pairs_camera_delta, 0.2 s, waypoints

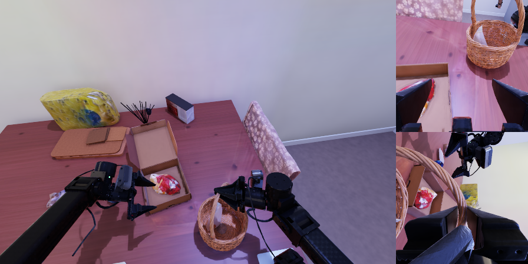R 62 190 586, -94 -7 34, -15 -80 -58, 13. L -161 228 660, 85 25 46, 21 64 -74, 87. Camera 801, -3 -69 -72

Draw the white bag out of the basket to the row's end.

R: position x=-7 y=+1 z=-10 rotation rx=+3.3 ry=-5.1 rz=-2.1 grip=-13 | L: position x=+0 y=+0 z=+0 grip=+1
